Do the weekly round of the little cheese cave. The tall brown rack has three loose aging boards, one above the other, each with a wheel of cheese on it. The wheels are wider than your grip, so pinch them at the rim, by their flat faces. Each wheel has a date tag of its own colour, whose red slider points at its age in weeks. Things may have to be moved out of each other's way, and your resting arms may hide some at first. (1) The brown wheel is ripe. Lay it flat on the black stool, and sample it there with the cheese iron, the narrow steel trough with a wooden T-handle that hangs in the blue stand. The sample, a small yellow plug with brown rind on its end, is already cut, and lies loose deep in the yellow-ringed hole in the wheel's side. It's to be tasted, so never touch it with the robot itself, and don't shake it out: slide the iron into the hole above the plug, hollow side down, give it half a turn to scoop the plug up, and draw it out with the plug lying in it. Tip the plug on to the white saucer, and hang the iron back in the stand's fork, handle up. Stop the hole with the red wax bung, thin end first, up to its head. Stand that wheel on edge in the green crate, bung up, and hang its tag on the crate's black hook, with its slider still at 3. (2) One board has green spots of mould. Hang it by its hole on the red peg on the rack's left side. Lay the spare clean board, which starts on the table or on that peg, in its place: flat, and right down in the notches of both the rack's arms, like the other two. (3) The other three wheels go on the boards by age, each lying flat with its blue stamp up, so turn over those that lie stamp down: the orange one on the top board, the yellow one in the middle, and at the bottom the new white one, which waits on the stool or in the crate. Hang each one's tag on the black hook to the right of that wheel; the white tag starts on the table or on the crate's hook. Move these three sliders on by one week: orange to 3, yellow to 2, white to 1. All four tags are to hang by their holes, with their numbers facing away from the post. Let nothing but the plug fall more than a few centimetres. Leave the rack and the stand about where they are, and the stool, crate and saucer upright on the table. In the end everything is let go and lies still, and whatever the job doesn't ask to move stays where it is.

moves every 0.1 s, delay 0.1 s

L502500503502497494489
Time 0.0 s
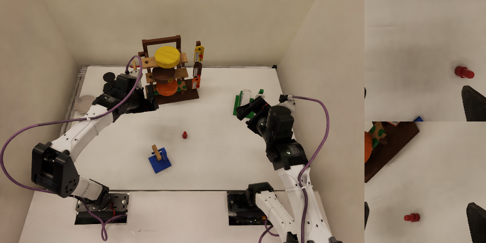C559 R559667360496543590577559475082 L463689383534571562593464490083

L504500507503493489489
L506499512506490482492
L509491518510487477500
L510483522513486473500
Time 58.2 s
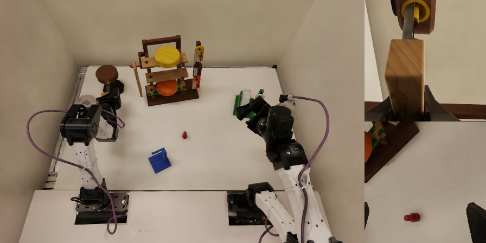C559 R559667360496543590577559475082 L416708421480502598499400501015

L500502501
L499502501
L500502501
L500502500
L499502501
L500502501
L500502501
L500502501
L499502500
L500502500
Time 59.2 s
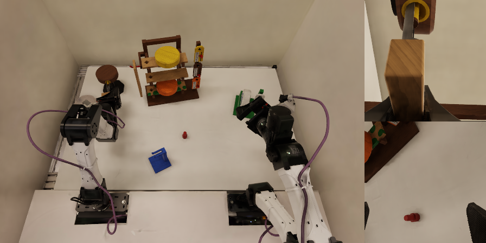C559 R559667360496543590577559475082 L416708421479502598498400501015

hold
hold
hold
L500502500
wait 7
L500502498
L501502495498500501490
L501502493
L502502490
L502502488498501500490
L502502488
L502502491
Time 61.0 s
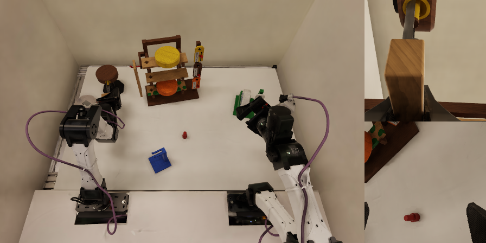C559 R559667360496543590577559475082 L417708419479503598498400503015

L502502493
L501502495
L501502495
L501502495
L501502495
L501502495
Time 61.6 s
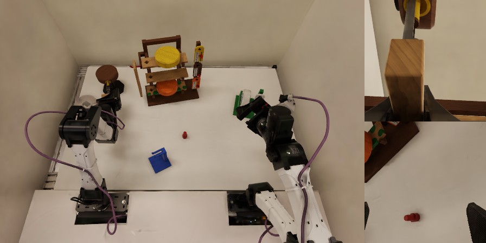C559 R559667360496543590577559475082 L417708418480504598498400503015

L501502497
L502502498
L501501499
L501501500
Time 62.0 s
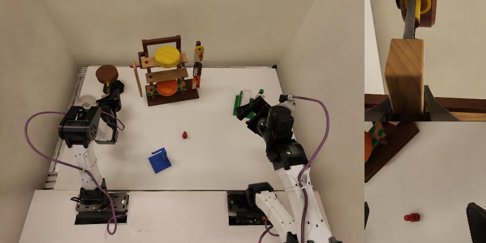C559 R559667360496543590577559475082 L417708417480504598498400503015

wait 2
L501501497
L501500495499500501490
L502500493
L502499492
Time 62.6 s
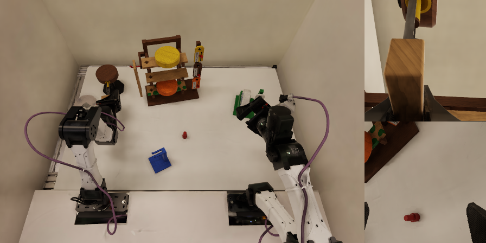C559 R559667360496543590577559475082 L417710416480505598498400505015

L502492493501501500490
L502480497505501500490
L501474501508501500490
L502471504509501500490
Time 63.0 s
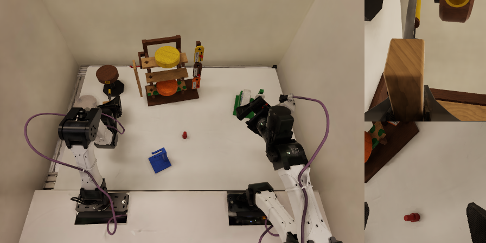C559 R559667360496543590577559475082 L417715412480514597499401514015

L501472505509500500490
L501473505509500500490
L501473505509500500490
L500475505509500500490
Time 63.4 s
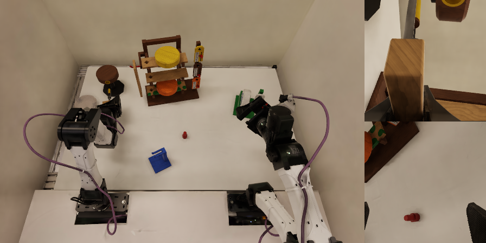C559 R559667360496543590577559475082 L417714412480513597499401512015

L500479504508500500490
L500484504507500500490
L500488504505500500490
L500492503503500500490
